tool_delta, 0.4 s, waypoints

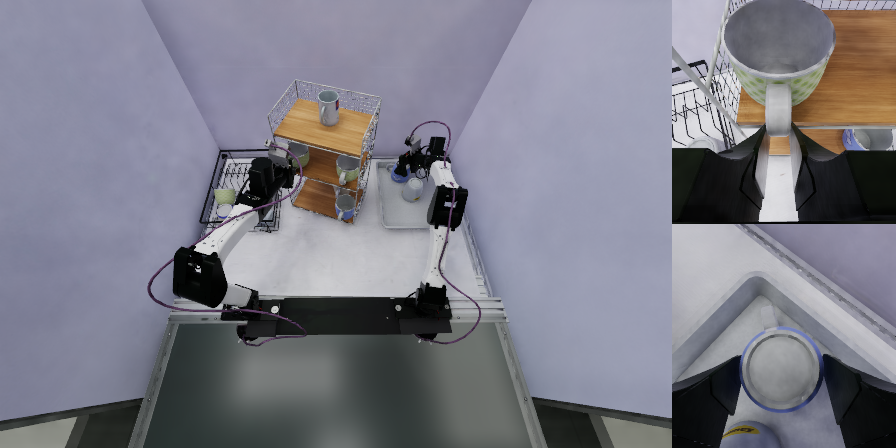R 303 875 818, -58 51 64, 74 1 67, 79. L -166 675 611, 32 24 91, 94 2 -34, 17. Camera 956, -1 87 50, 100 1 0

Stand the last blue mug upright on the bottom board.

R500500500500500500459 L496502503499500499483
